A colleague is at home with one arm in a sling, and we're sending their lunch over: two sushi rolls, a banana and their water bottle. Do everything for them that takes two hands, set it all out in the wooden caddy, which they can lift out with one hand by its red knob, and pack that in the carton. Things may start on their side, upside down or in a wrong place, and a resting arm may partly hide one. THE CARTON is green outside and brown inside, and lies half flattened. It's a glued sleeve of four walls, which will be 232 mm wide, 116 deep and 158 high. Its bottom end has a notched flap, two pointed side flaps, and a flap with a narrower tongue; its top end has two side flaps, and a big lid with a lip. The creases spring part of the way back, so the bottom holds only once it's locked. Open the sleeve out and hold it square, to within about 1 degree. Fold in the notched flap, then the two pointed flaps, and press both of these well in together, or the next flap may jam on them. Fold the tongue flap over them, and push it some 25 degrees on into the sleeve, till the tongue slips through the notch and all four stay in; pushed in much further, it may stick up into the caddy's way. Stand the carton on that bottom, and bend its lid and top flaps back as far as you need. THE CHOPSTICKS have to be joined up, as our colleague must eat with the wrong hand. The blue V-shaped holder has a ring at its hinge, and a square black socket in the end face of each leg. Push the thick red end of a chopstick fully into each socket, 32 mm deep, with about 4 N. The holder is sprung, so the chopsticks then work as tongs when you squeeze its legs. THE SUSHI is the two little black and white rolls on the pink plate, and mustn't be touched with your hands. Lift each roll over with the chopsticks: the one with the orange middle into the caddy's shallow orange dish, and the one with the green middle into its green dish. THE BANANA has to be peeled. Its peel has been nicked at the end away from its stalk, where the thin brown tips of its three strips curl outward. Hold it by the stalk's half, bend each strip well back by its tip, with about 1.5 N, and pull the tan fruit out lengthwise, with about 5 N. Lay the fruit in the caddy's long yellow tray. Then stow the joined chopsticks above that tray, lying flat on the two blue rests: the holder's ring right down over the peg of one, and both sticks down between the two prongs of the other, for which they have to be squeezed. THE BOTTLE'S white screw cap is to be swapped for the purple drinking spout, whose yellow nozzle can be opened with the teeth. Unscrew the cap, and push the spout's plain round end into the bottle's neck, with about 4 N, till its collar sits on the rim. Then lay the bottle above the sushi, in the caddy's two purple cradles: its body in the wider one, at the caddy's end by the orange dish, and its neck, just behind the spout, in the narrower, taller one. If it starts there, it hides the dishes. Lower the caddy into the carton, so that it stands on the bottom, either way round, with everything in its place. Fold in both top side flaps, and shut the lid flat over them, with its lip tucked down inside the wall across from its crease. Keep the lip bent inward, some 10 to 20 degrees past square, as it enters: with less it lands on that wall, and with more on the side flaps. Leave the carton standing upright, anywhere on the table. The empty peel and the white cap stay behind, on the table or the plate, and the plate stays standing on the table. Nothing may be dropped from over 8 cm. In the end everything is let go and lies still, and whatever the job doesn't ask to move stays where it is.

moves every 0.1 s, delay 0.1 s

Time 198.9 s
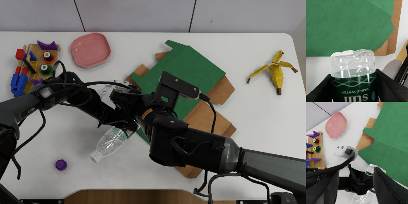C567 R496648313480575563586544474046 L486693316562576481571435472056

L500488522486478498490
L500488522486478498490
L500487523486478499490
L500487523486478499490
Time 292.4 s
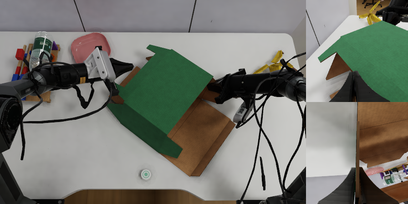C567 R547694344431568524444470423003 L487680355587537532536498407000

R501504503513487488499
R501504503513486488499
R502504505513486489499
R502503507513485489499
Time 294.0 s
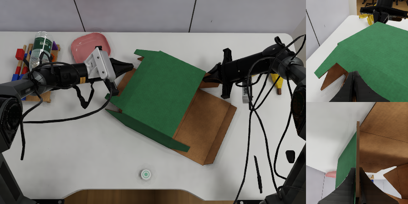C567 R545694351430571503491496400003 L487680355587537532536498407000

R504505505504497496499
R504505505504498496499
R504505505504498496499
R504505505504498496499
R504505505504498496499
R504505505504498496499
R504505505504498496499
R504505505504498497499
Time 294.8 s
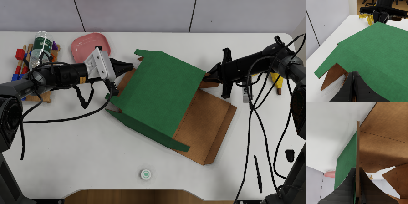C567 R545694351430571503492496400003 L487680355587537532536498407000

R503504504503498497499
R503504504502499498499
R503504503
R503504503
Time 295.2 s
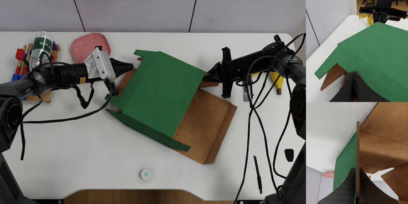C567 R545694351430572502494498400003 L487680355587537532536498407000

R503504503
R503504503 L493503491499502503500
R503504503 L486506483499503506500
R503504503 L481508475498505508500
R503504502 L480509471497506509500
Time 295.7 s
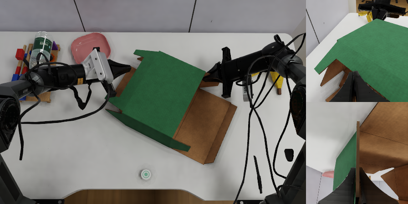C567 R545694351430572502494498400003 L483681352586540531534498406000

R503504502 L486512475498505507500
R503504502 L493516479498504505500
R503504502 L502513484499503503500
R503504502 L508509486500502503500
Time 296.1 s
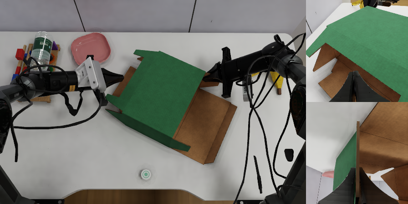C567 R545694351430572502494498400003 L479685346585545527531498405000

R503504502 L509506482500498502500
R503504502 L509505478499494501500
R503504502 L507503477500491501500
R503504502 L507501477500490502500
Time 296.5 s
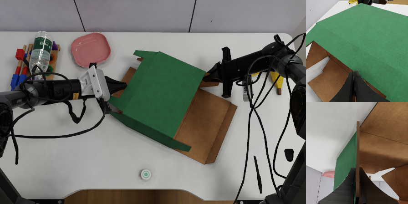C567 R545694351430572502495498400003 L482686341584546529534497406000

R503503502 L508502475500490502500
R503503502 L509503474500490502500
R503503502 L509503475500490501500
R502503502 L509502475500490502500
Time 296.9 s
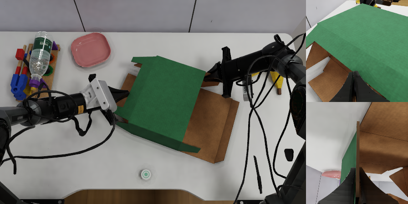C567 R545694352430572503495499400003 L484686334579546541547497412000

R502504501 L509502477500491502500
R502503501 L508502479500492502500
R502504501 L507502482500494501500
R502504501 L504502486499497501500
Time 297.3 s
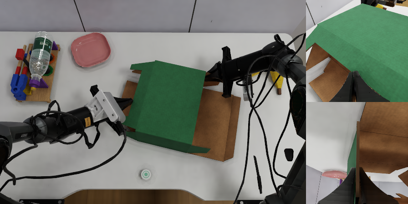C567 R545694352431572503495499400003 L487686329574546549556498417000

R502503501 L504502488499498502500
R502503501 L505502487499498502500
R502504501 L505503486499498502500
R502503501 L505503485500498502500
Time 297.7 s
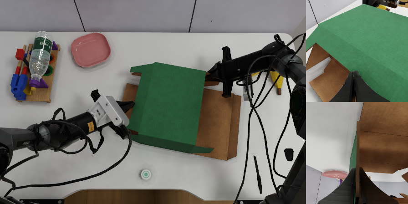C567 R545694352431572503495499400003 L488686327572546552560497420000

R502503501 L505503485500498502500
R502504500 L504503487
R502504500 L502502490
R502504500 L501503492
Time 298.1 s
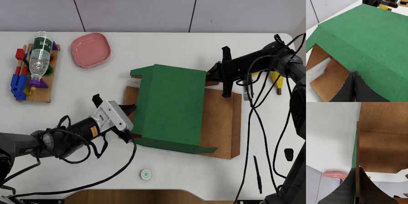C567 R545694352431572503495499400003 L489686325570546555563499422000

R502503500 L501503492
R502503500 L501503492
R502504500 L501502492
R502504500 L501502492
R502504500 L501503492
R502503500 L501503492
R502504500 L501502492
R502504500 L501502492
R502504500 L501503492
R502503500 L501503492
R502503500 L501503492
R502504500 L501502492
R502504500 L501502492
R502503500 L501502494
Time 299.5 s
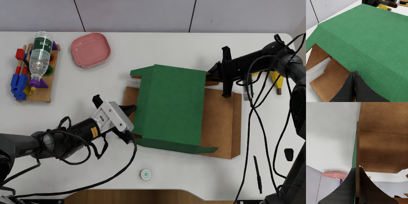C567 R545694352431572503495499400003 L490686324570546555562499422000

R502504500 L500503495
R502504500 L500502495
R502503500 L500502495
R502504500 L500503495
R502504500 L500502495
R502504500 L500502495
R502504500 L500503495
R502503500 L500502495
R502503500 L500502495
R501505500 L496492493
R501506499 L491481492
R501505499 L491484508499505500500
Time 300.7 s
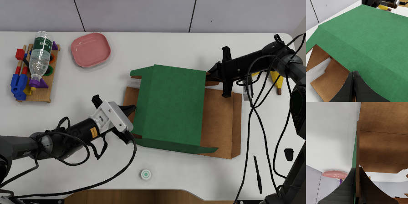C567 R545694352431572503495499400003 L489683324570545555562499422000

R501505499 L493493524500509499500
R501505499 L496497536501512498500
R501505500 L499499526501510498500
R501505499 L501499526501510497500
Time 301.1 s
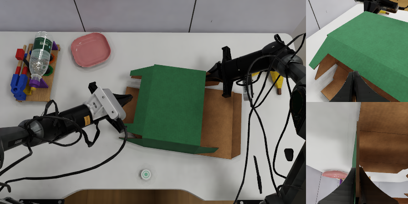C567 R545694352431572503495499400003 L486681332575544550556499417000

R501505499 L501500530501511497500
R501505499 L500499538501512497500
R501505499 L499499527501509498500
R501505499 L500503526500509498500
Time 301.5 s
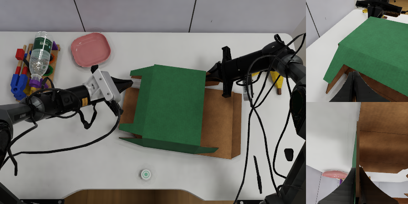C567 R545694352431572503495499400003 L486680343581541543547499412000

R501505499 L501506530501511498500
R501505499 L501506531501510497500
R501505499 L502514519500507498500
R501505500 L505522507499504499500
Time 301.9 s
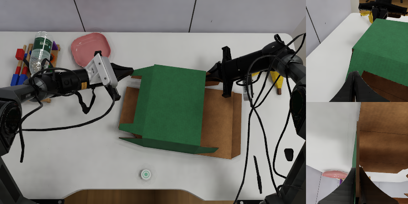C567 R545694352431572503495499400003 L486682354586537535538499408000

R501505499 L509528500
R501505499 L511529498
R501505499 L516525498
R501505499 L520524497
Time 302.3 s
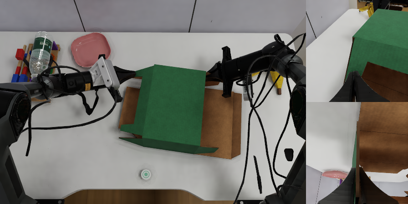C567 R545694352431572503495499400003 L488690354586538533537498407000

R501505500 L524523496
R501505499 L527520495
R501505499 L531516495
R501505499 L533512494
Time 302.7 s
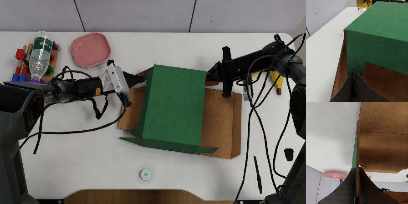C567 R545694352431572503495499400003 L496697353587537534537498407000

R501506499 L534507494
R501505499 L535502494
R501505499 L525501495
R501505499 L516501495
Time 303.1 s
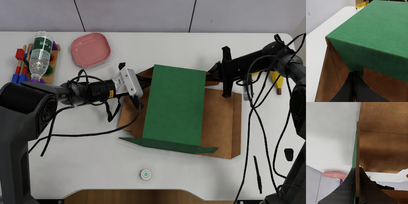C567 R545694352431572503495499400003 L504698352586538534538498407000

R501505499 L497501498
R501505499 L486501499
R501505499 L479501500
R501505499 L483501499
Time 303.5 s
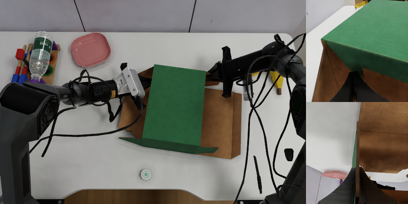C567 R545694352431572503495499400003 L502699353586538534537498407000

R501505500 L485501498
R501505499 L486500497
R501505499 L486500497
R501505500 L487499497
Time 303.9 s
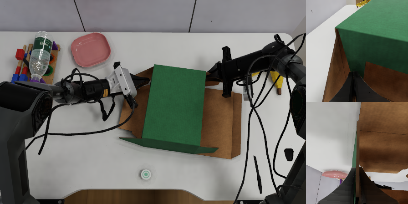C567 R545694352431572503495499400003 L497699353586538534537499407000

R501505499 L489499498
R501505499 L490499498
R501505499 L491498498
R501505499 L491498497
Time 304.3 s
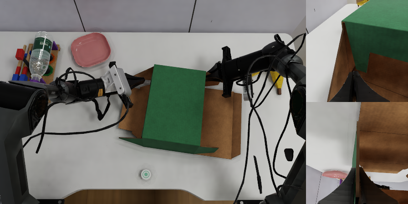C567 R545694352431572503495499400003 L494699354586538534537499407000

R501505499 L492498497
R501505499 L495498497
R501505499 L498498497
R501505499 L499497497
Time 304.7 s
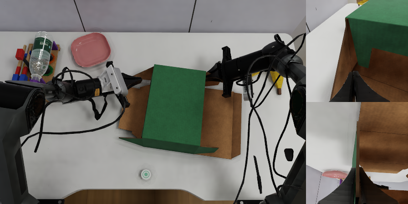C567 R545694352431572503495499400003 L492699354586538533537498407000

R501505499 L499497496
R501505499 L499498497
R501505499 L499498497
R501505499 L499497497
R501505499 L499497497
R501505499 L500497497
R501505499 L500497497
R501505500 L499497497
R501506499 L499497497
R501505499 L499497497
R501505499 L499497497
R501505499 L499497497
R501505499 L499498497
R501505499 L499498498
R501505499 L499498498
R501505500 L500498498
R501505500 L500498498
R501505499 L499498498
R501505499 L499498499
R501505499 L499498498
R501505499 L500498498
R501505500 L500498498
R501505499500502499540 L496497498501494503500
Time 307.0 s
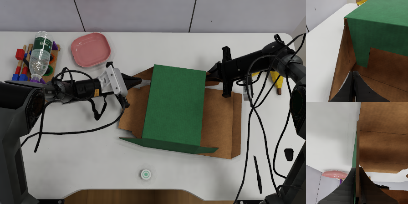C567 R545694352431572503495499400003 L492699353587538533536498407000

R501505499500502499540 L492496497502487507500
R508494496498501500540 L486499494501482511500
R512477492497500502540 L482503492500480514500
R512462491497500503540 L477506487498480516500
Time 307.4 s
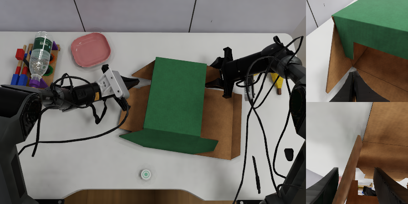C567 R549697352434575505494502400064 L489699351577545546550503414000

R508449494498501504528 L473508483496482518500
R501457495498501504511 L480506487497488513500
R495461492500497502500 L477507482495489513500
R490463488503492499500 L474506476494489515500
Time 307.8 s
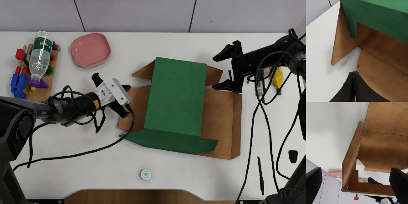C567 R552687353434575506495503400092 L482700347560557556563509423000

R490469489502493500500 L479506479495492512500
R488476487504491499500 L478505477494493513500
R485483485505488498500 L475504472492493514500
R486486486505489498500 L478504474492494513500
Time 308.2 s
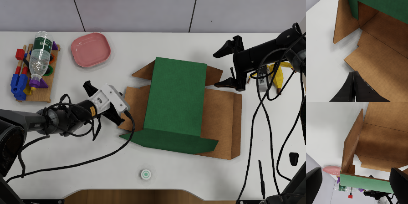C567 R551682351437578505502508400092 L476701340548567557567514427000

R485487485506488497500 L477504470490495514500
R486488484507487496500 L476502466489497515500
R487489486506489497500 L479501468490498513500
R486489485507487496500 L479501465487500514500
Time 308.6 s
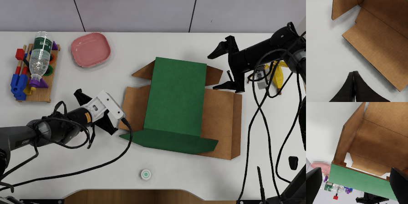C567 R548680349442581503519517403092 L468701330533579552568518429000

R485489484508486495500 L479500461484502515500
R488489486506489496500 L484501469487502511500
R488489486507488496500 L487502469485504510500
R487489485509487495500 L490501468484506509500
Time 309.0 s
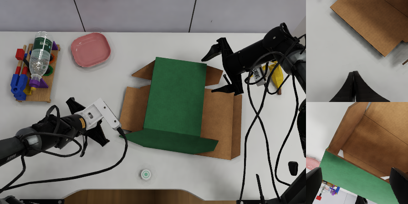C567 R546680346447585503534524409092 L462701320522589540565517426000

R484489482510484494500 L495502464480510507500
R483488482511483494500 L500504463479511505500
R484488482511483493500 L507506465478512501500
R485489482511483493500 L510507466478512498500
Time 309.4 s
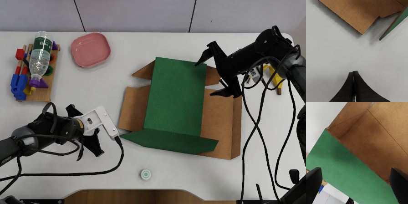C567 R542678343453588504551531420092 L461702310520596521556506418000

R485489482511483493500 L515509469478512494500
R485490482511483493500 L518510470479513492500
R485490482511483493500 L522509473480512488500
R485490483511483493500 L525508475481511486500
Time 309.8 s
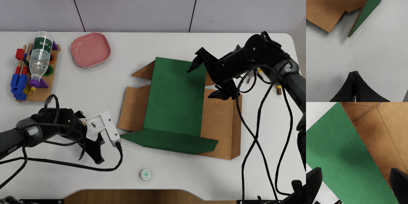C567 R538677339461592508570535437092 L465704302527596498546485412000

R490491486507489496500 L519505483487507489500
R491491487507490496500 L519503488489506488500
R491491487506490497500 L519502491490505488500
R491491487506490496500 L520502491491505487500
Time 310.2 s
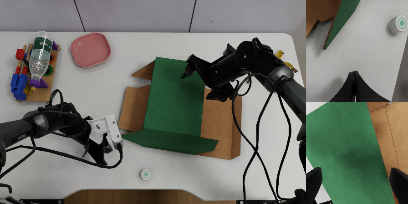C567 R535676337466593512582536455092 L472706297539590482535467412000

R493492489504494498500 L515500492493504490500
R496493491 L513499495494503491500
R498494493 L512499496495502491500
R498494493 L513499497495502491500
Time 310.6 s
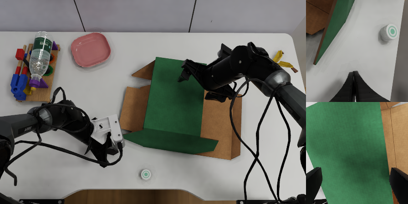C567 R534675336468594514585535461092 L476706296547585477530460413000

R498494493 L513499497495502491500
R498494493 L513499497495502491500
R498494493 L512498497495502491500
R497494493 L510498497496501492500
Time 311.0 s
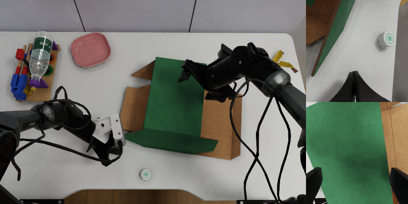C567 R534675336468594515585535461092 L479707296553581475526456414000

R498495494 L507497497496501494500
R498496494 L505497496497501496500
R498496494 L504497495497501497500
R498496495 L504497496497501497500
